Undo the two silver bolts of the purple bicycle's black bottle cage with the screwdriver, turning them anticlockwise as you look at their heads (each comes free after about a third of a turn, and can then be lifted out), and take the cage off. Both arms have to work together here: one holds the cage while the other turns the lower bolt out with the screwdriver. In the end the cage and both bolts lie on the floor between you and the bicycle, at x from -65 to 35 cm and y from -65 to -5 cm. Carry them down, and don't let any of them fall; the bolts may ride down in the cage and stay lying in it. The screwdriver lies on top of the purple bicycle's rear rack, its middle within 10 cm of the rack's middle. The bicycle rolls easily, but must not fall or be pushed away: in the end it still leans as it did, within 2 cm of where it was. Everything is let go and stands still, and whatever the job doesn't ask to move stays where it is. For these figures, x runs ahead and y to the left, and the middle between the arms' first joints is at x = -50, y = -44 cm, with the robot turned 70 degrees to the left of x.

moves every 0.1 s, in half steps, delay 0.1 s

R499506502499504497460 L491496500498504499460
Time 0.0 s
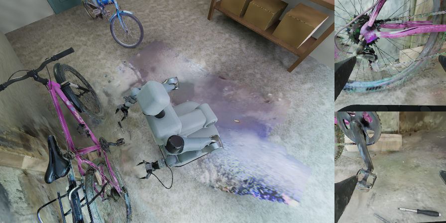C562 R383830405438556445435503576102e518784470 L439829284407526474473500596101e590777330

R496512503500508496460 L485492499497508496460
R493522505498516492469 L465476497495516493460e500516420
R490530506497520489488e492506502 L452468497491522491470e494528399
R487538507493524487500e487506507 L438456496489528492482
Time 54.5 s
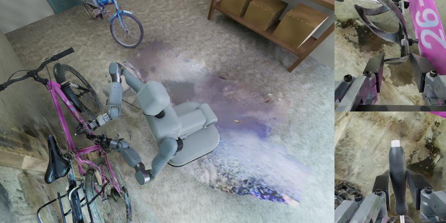C562 R333770346418496444457440568023e402736471 L334810355406476523498572569033e465804275

R500510496508500502490
R504514493512500504490
R508516493512500504490
R506516494509500505490
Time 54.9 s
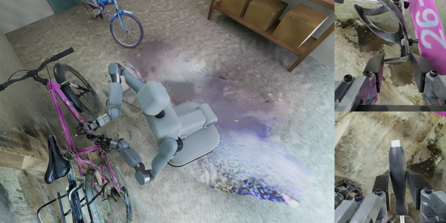C562 R334771345418497443458436564023e401735470 L334810355406476523498572569033e465804275

R504516493509500505490
R500516496508500502490
R502514496508500502490
R505516496510500503490
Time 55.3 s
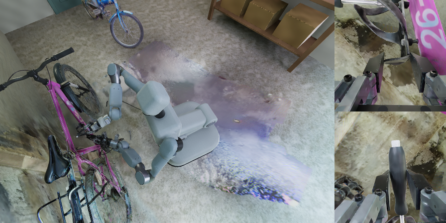C562 R335773343418497443460431560023e399735468 L334810355406476523498572569033e465804275

R504514497508500502490
R500510500
R498508504504500500490
R499506502
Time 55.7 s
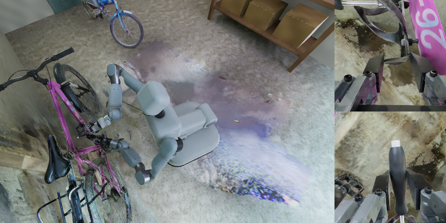C562 R336774343418498442461428557023e398735467 L334810355406476523498572569033e465804275

R498504504
R498506504
R498504504
R499504502
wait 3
R498502499503494495490 L500500500504500502490
R498502499504490488490 L501502498508500502490
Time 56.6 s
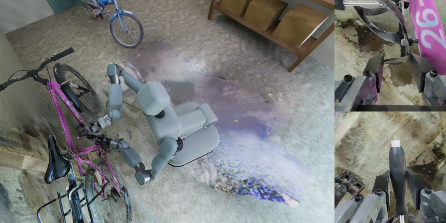C562 R336775343419500442460427556023e400734468 L334810355406475523498572570033e465804275

R499498502505484482490 L501502498508498502490
R502498501508480477490 L499500497507498504490
R500496500509478475490 L498500495505498503490
R500496500510478473490 L498500495505498503490
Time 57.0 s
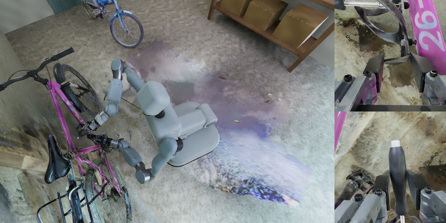C562 R336776342428514432443431545023e407733476 L334810355406473521497569573033e465805277

R497494501510478473490 L498500495
R497494501509478475490 L498500495505498503490
R497492501509478475490 L498498495
R496492500509478475490 L499498497505500503490
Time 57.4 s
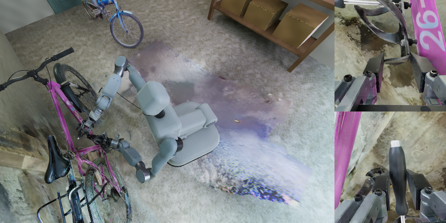C562 R337776341446532422424442528023e413731481 L334810355406471520496567574033e466806278

R494492499511480476490 L497498496
R494494499511480476490 L497498496
R496494500508478477490
R493494501508478477490
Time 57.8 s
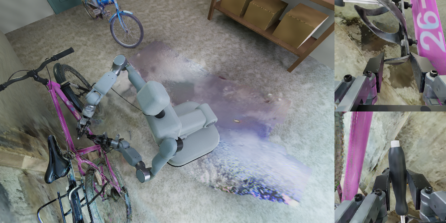C562 R337775341467547418411456511023e411727478 L334810355407470520495565576033e466806278

R493496501511478476490
R493496501511478476490
R491496500508484481490
R491498500505488487490
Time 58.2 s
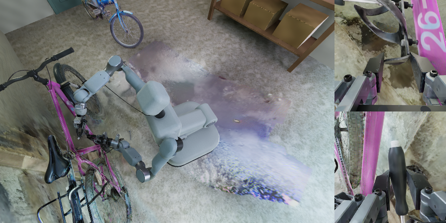C562 R338775341491557418404473492023e405722471 L334810355407470520495565576033e466806279

R494496499501498498490
R493496496498508508490
R503494495496506507490
R506492494497504505490
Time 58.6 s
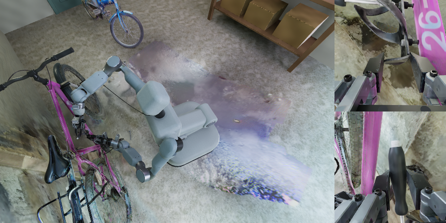C562 R337775341491557418404474492023e403721469 L334810354407470520495565576033e465806279

R503490490497504505490
R507488488496504507490
R508490486497502505490
R511494483498502504490
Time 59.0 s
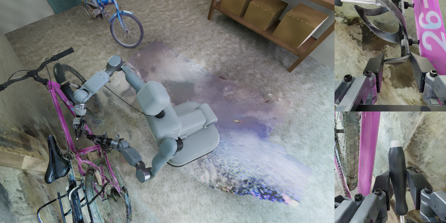C562 R337774339487555418405471496023e405721471 L334810354407469520495565576033e465806279

R514498469498506508490
R526502457496508512490
R540512451494510515490
R545522454493512517490
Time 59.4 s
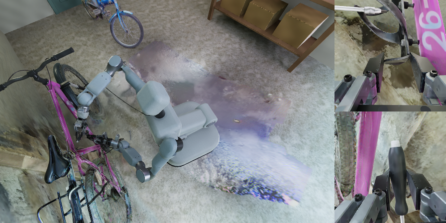C562 R339774334477552418407464503023e405722471 L334810354407469520495565576033e465806279

R567520473494506511490
R575512493496502507490
R548504499
R540496501
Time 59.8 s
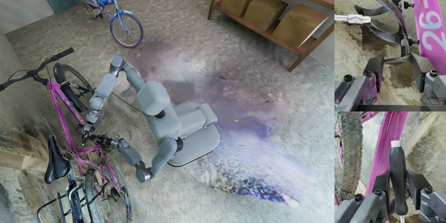C562 R349777330468547418410457510023e408725475 L334810354407469520495565576033e465806279

R534492509
R534492509
R527494508
R522494505
